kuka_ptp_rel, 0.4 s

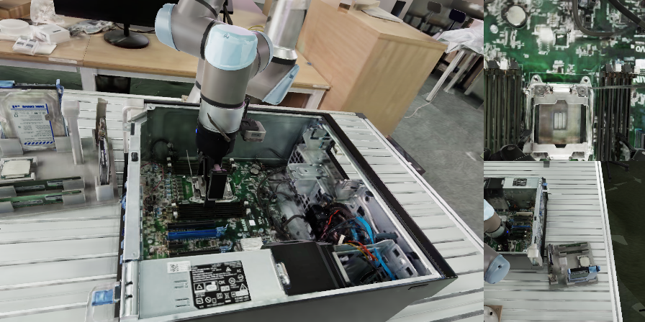R joints 54 -95 146 -146 -88 55, 350 -75 34, 9 -1 -100, 100 -1 9, 87. Camera 763 -214 491, -70 34 -63, 25 94 23

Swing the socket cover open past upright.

PTP_REL {A1 1.34, A2 -3.66, A3 -1.29, A4 4.88, A5 -0.11, A6 1.34}
GRIP(86.6)
